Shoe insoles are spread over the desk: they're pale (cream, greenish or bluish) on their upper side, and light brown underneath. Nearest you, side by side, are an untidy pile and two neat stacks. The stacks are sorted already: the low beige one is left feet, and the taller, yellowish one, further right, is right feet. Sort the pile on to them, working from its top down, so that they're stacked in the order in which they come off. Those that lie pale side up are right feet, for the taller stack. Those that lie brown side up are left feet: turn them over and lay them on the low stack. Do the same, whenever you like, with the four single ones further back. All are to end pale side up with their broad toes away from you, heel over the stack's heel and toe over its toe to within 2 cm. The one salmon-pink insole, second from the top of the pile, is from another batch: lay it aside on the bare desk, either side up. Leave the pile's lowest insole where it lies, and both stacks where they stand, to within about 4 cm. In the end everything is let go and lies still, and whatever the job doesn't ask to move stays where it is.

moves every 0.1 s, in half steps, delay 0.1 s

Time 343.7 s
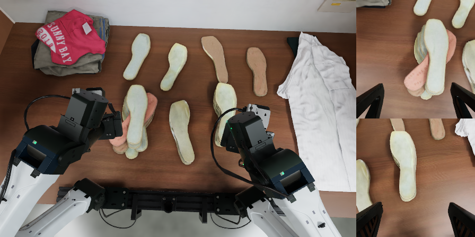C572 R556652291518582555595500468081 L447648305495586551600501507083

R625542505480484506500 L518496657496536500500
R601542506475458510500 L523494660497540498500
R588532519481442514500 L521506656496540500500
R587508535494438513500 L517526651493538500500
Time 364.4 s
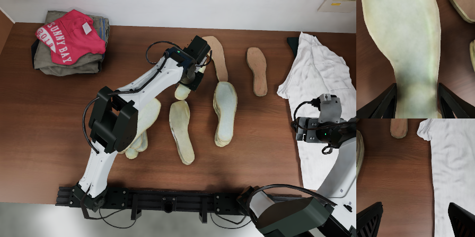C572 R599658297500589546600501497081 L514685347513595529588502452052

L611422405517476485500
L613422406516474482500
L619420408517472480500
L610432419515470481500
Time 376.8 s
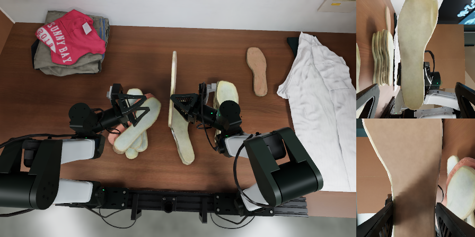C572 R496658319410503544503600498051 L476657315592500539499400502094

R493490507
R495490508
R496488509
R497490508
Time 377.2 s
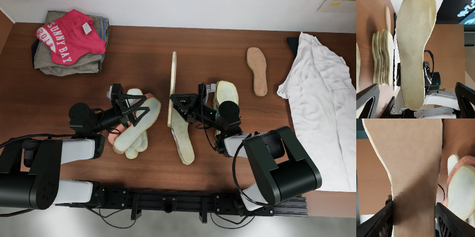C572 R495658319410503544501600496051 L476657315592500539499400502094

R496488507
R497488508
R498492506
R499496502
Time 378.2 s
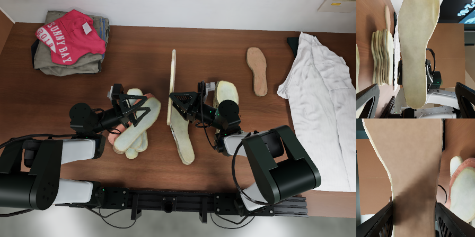C572 R495657320410502544501600497051 L478657314593501537500400502094

L570508473501512503500
L567510484500506504500
L554510501498496503500
L541510514498490503500
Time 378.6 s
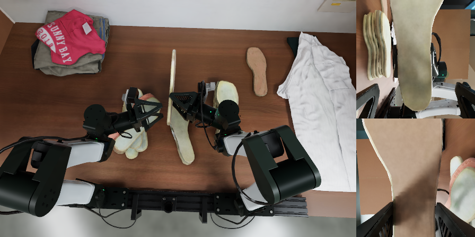C572 R495657320410502544501600497051 L491657309596502528501400501094

L524510522497486501500
L511514524496486502500
L504514519494488501500
L503512514494492501500
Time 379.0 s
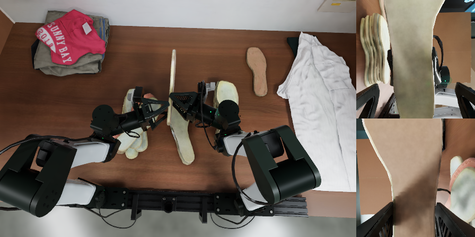C572 R495657320410502544501600497051 L493656311594502533502400500094

L502514508494496501495
L502512504494498501495
L503514502494500501490
L503514502494500501490
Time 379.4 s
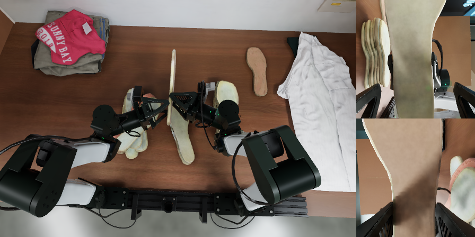C572 R495657320410502544500600497051 L493657312593502536502400501086

L503512502494500501490
L503504499497500501490
L503502499498500499490
L500502500498500499490
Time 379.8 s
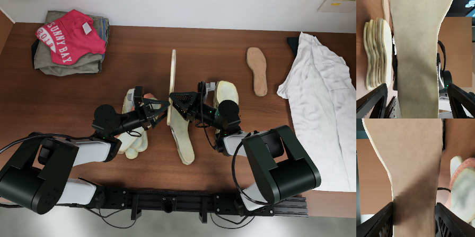C572 R495657320410502544500600498051 L494658312593503536502400502073

L500502500498500499490
L500498500500500500490
L500498500500500500490
L500498500500500500490
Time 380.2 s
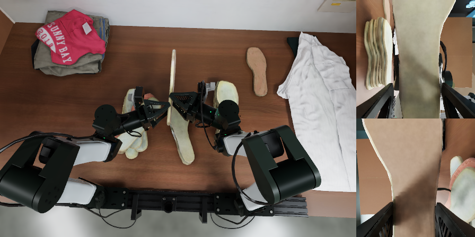C572 R495657320410502544501600498051 L494658312593503535502400503058

L498500499500500500490
L499502497500500500490
L498504496499500502490
L498504496499500502495
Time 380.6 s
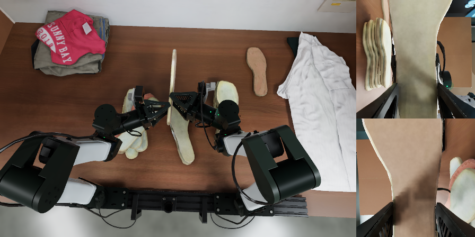C572 R495657321411502545501600498051 L494658312593503535502400502049

L498504496499500502495
L499504497500500500495
L499504497500500500505
L499504497
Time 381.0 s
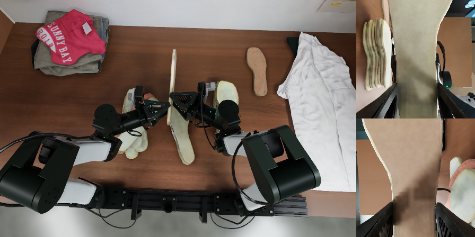C572 R495657321411502545501600498051 L494658312593503536502400502049

L499504497
L499504497
L499504497
L499504497
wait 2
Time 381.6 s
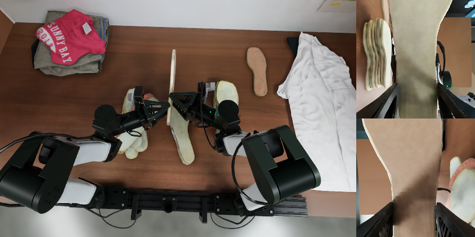C572 R495657320411502545501600498051 L494658312593502536502400502049

hold
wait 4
R503498502500502500530
R505498503500502500530
R516500505500504500516 L499496502
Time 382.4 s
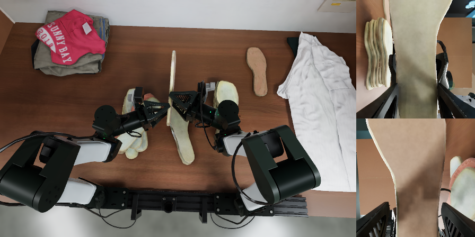C572 R494657320410502545501600498072 L494659312593503536502400503049

R526500507501506498500 L500490504
R544492509503508499500 L494488506
R558484509506508499500 L487488508503498499500
R558472506509502497500 L487462501511498498500
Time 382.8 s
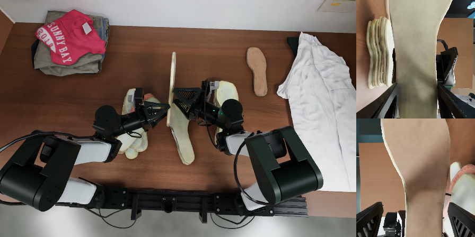C572 R500655323413500549500600500080 L494660312593505536503400505049

R552466505513498492500 L483436496521500497500
R554458520515498481500 L498416484526504500500
R560448539522500474500 L512416474526506507500
R577442562528500461500 L533422471522506517500
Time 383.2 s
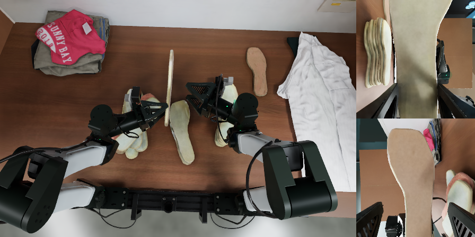C572 R509652326414506552504600496080 L492655310593506536505400504049

R588450574527500451500 L548420477523502524500
R602468578526496438500 L562434478518496538500
R613480580528492427500 L570446481515492550500
R618508572526488419500 L567470484511484567500
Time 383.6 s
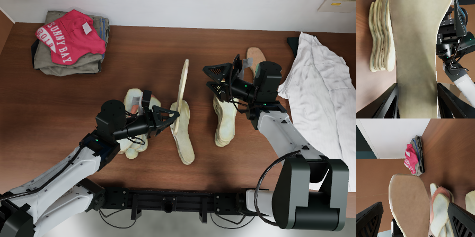C572 R525649338420530552527595487080 L501653301592528528526404510049

R625544564519484412500 L561490494511478579500
R631586556509484408500 L543532499514472592500
R637612553503484407500 L527572506514468604500
R643640552497484405500 L510606507519468607500
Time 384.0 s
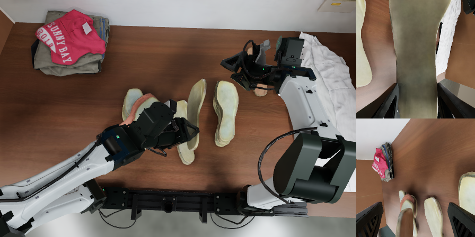C572 R544656346435559547561578485080 L512659290566572523571431514049

R647656550493484405500 L505616510523468605500
R656650558493488405500 L487608513527470591500
R661634564495490404500 L475596517527470580500
R653594558498492411500 L464568522527474553500
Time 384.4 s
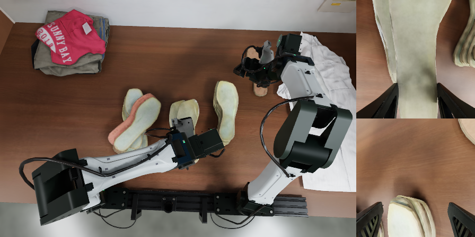C572 R564679355465584541589544487080 L510684284506596528598488518049

R638562544498494418500 L469552525524478532500
R602532523497496438500 L485532526521484511500
R572518511495496456500 L499530521516488501500
R546512503493498474500 L506522516512492496500
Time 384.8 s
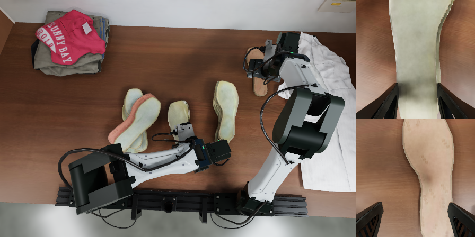C572 R582688362498591542599507489080 L507694287487592537597504525049

R531512503494498484500 L505516510508494495500
R522514500495498490500 L502510508506494499500
R516518498494498494500 L498508506
R512518496495498497500 L497508505
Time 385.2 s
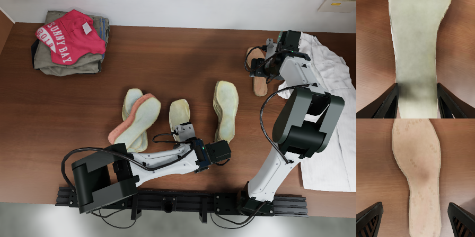C572 R584688363502591542599502490080 L508695288488591539597502526049

R511518498495498497500 L498506503
R509514497 L498506503
R507508500 L498506503
L498504503
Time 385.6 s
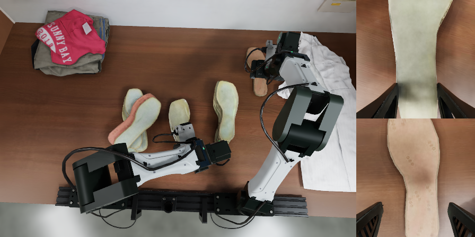C572 R585690362503592540600501490080 L507696288488591539596502527049

L500504504
L501502503
hold
hold
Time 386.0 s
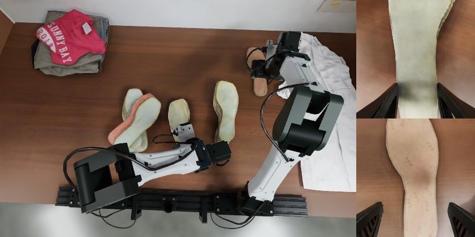C572 R586690363503592540600500491080 L507696288487591539596502528049

hold
hold
R502506497 L503496502499500497532
R503514495497502501500 L508492503499502497532
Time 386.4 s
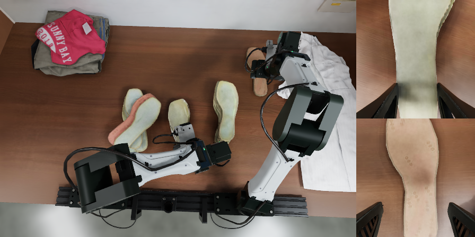C572 R586690362503592540600500491080 L507696288486591540596502528063

R507534490494502501500 L517470504503502492517
R510552488493502503500 L524448506503502488500
R508556491 L530416510503502485500
R504556493497498501500 L528388511505500482500
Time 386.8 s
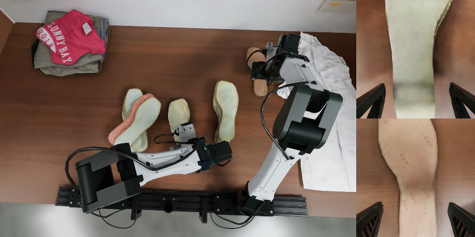C572 R588694362504592538599501489080 L508695288487591540596502528079

R497546493499496502500 L495356511506498476500
R494540491499496502500 L461336513508496472500
R493532488 L410346525511496462500
R493526486497498501500 L374374533513496454500
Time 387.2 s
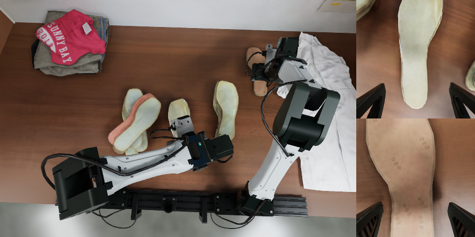C572 R589698364504591541599500490080 L505677290493590542595493530079

R493522486496498502495 L369430541515502448500
R492522483496500502495 L390470545516508439500
R492520483496500502490 L409510546512516437500
R492520483496500502490 L422532543509522434500
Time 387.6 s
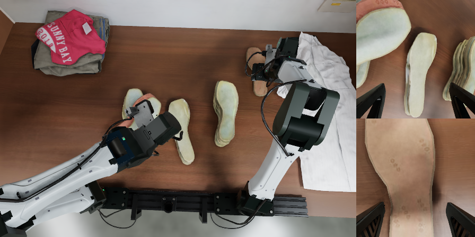C572 R589698365505591541600499490074 L485665301520581555582455536079

R492520483496500502490 L454536530505534427508
R493514486496500502490 L483536515502544420508
R494506494499500502490 L517516496502556413511
R497500498500500500490 L535500482502562408508
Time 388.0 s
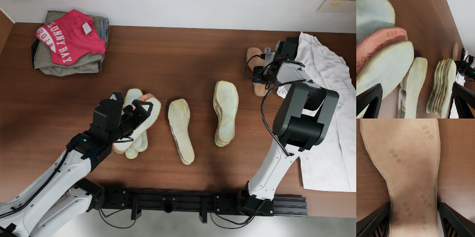C572 R589701363504592540600500490057 L471671316553558562553420529090

R498498499500500500490 L542480472504560412500
R497500498500500500490 L537468465503556418500
R497500498500500500495 L529452462504550431500
R497500498499500502495 L521446464504544443500
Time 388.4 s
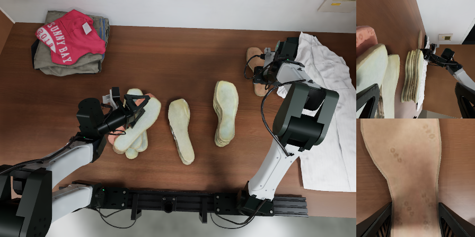C572 R589701363504592540600500490055 L474667320582522554519402510094

R497500498499500502495 L516438460506538458500
R498500499499500502505 L514442459505532470500
L511460462502524482500
L506484468497516491500
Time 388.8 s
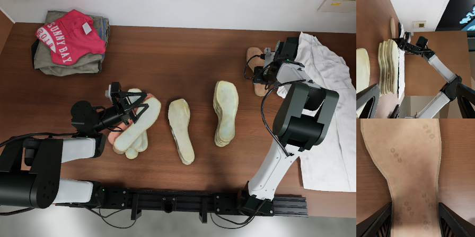C572 R589701363504592540600500490055 L476658319589502545502400501094

L504494476497512498500
L501494479500508500500
L500492481503508499500
L499488483507508500500
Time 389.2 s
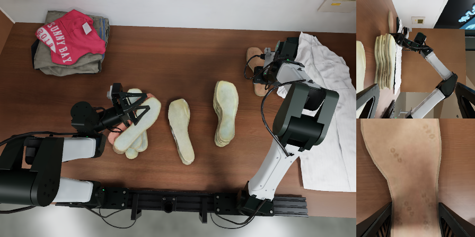C572 R589701363504592540600500490055 L476658317591502542500400505094

L500488486507506500500
L499488490507504500500
L502490494
L499494497
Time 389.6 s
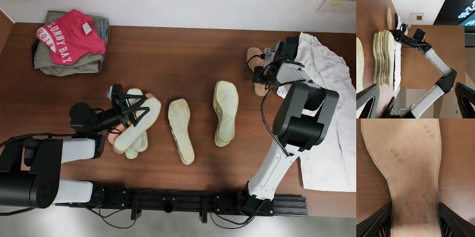C572 R589701363504592540600500490055 L476657315592501539500400503094

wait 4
R501488506503500499500
R502478511506500499500
R504454517509500497500
R505428522512500496500
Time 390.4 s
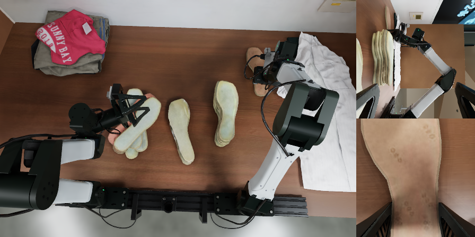C572 R588701362503592539600500490055 L476657315592500539499400502094

R495392516513498499500
R485358512519498500500
R452324500525498514500
R422308488528496527500
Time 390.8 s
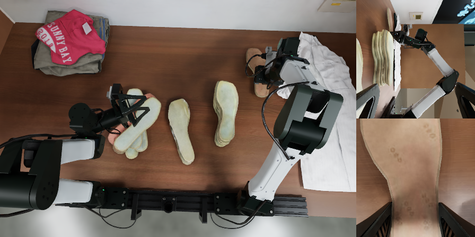C572 R586693358500593535600504491055 L476657315592500539500400502094

R380324465522496547500
R345352445516494563500
R324406419503496576500
R316448402495496582500
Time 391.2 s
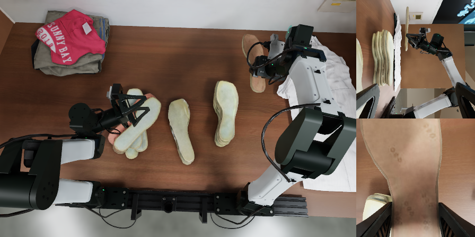C572 R569668351479588542596527493055 L476657315592500539500400502094

R316480398491496584500
R317490401492498586500
R321494405493498584500
R323496402488498585500
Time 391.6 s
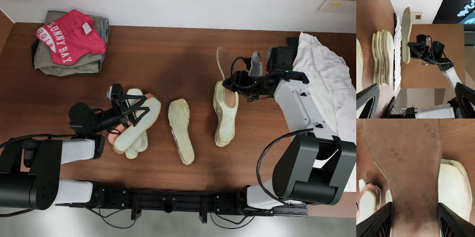C572 R542668335445574539578562493055 L476657315592500539500400502094

R332498410485500583500
R340500416478500581500
R360490433474502576500
R378486445470504571500
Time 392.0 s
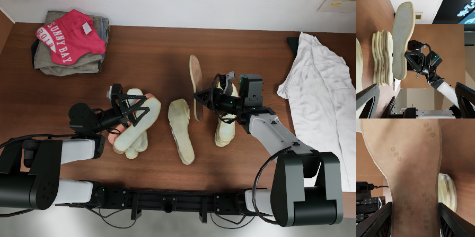C572 R512668324417539540543590501055 L476657315592500539500400502094

R402478463471506563500
R421488471468508553500
R448482485473510542500
R467474500482514536500
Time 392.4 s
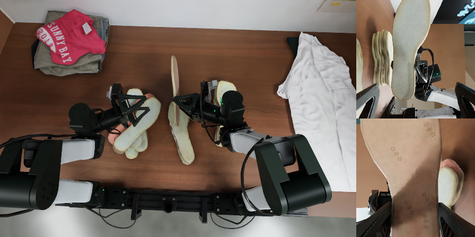C572 R496662319408512537514599501055 L476657315592500539500400502094

R488472511490516527500
R500478512493516519500
R503488509493514510500
R501496506497510505500
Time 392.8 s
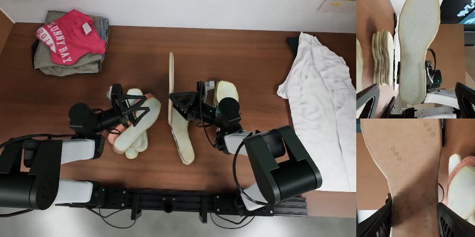C572 R494657320409503541503600499055 L476657315592500539500400502094

R501498503499508502500
R502498501501508503500
R502498501502506501500
R500498500502506501500
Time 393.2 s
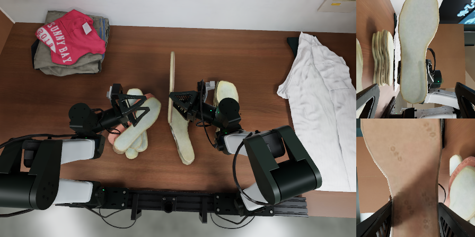C572 R495657320409503542501600497055 L476657315592500539500400502094

hold
hold
R502496501 L512512493494504501500
L520522487490506501500
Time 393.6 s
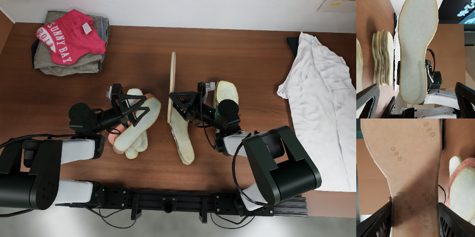C572 R495657320410502544501600497055 L476657315592500539500400502094

L545530474489512498500
L568534465491516496500
L577522473496510495500
L574504488503502495500
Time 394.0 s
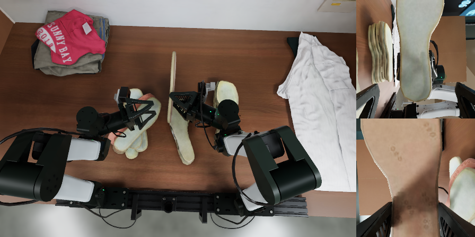C572 R495657321411502545501600497055 L485659310595498531499400499094

L558498506502492497500
L545504519498486499500
L526504529497484501500
L518506531497486501500
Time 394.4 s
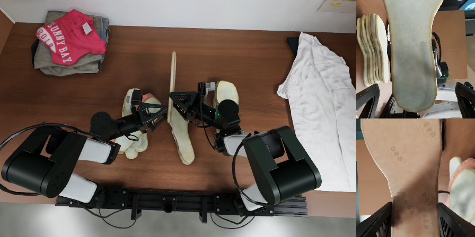C572 R495657321411502545501600497055 L492658309594496533497400496094

L510506528497490501500
L511506519497494501500
L510506514497498501495
L512506510497500501495
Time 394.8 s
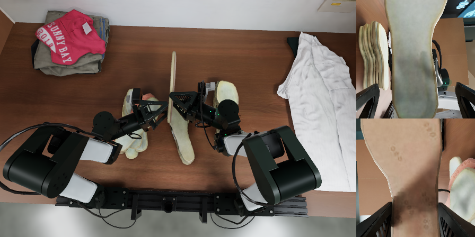C572 R495657321411502545501600497055 L493658311592496538498400496093

L512506508497500501490
L512506508497502501490
L508506505497502501490
L505504503500500500490
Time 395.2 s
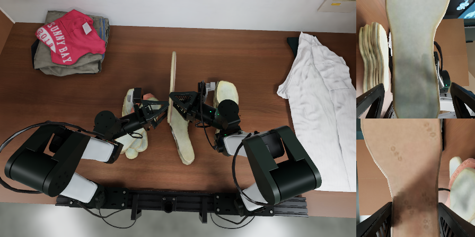C572 R495657321411502545501600497055 L494658312592497539498400496080

L504502500500500500490
L503502499500500500490
L500498500501500498490
L500498500500500500490
